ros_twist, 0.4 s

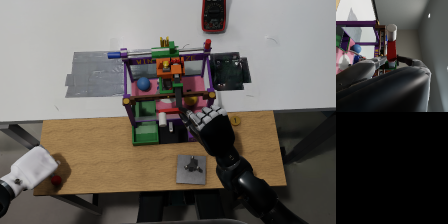R 436 -24 221, 67 74 0, 1 0 100, 17, tips -6 91 168, -6 134 176, -16 97 119, -34 98 119, -51 98 109. L 351 341 30, 22 21 -95, 69 -72 0, 18, tips -14 97 169, -14 142 176, 1 103 122, 22 107 121, 38 110 118. Camera 149 -7 872, 40 1 -92, -3 -100 -3

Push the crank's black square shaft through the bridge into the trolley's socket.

right_twist: {linear: {x: 0.019, y: 0.001, z: 0.000}, angular: {x: 0.00, y: 0.00, z: 0.00}}
right_gripper: {position: 0.000}
right_thumb: {thumb_x: 0.000, thumb_y: 0.000, thumb_z: 0.000}
right_index: {index_x: 0.000, index_y: 0.000, index_z: 0.000}
right_middle: {middle_x: 0.000, middle_y: 0.000, middle_z: 0.000}
right_ring: {ring_x: 0.000, ring_y: 0.000, ring_z: 0.000}
right_little: {little_x: 0.000, little_y: 0.000, little_z: 0.000}
left_twist: {linear: {x: 0.000, y: 0.000, z: 0.000}, angular: {x: 0.00, y: 0.00, z: 0.00}}
left_gripper: {position: 0.023}
left_thumb: {thumb_x: 0.000, thumb_y: 0.000, thumb_z: 0.000}
left_index: {index_x: 0.000, index_y: 0.000, index_z: 0.000}
left_middle: {middle_x: 0.000, middle_y: 0.000, middle_z: 0.000}
left_ring: {ring_x: 0.000, ring_y: 0.000, ring_z: 0.000}
left_little: {little_x: 0.000, little_y: 0.000, little_z: 0.000}
